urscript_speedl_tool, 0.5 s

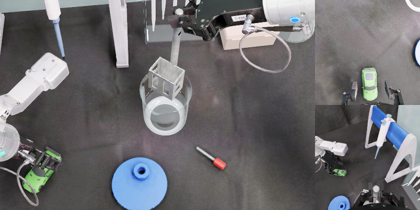R 32 496 394, -84 50 23, 31 9 95, 12. L -210 715 262, 14 96 23, 85 0 -53, 57. Camera 784, 0 89 45, 100 0 0

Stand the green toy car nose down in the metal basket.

speedl(in_tool([0.000, 0.000, 0.000, 0.00, 0.00, 0.00]), a=5) # right
rq_move(255) # right
speedl(in_tool([-0.013, -0.002, -0.003, 0.01, -0.01, -0.01]), a=5) # left
rq_move(43) # left
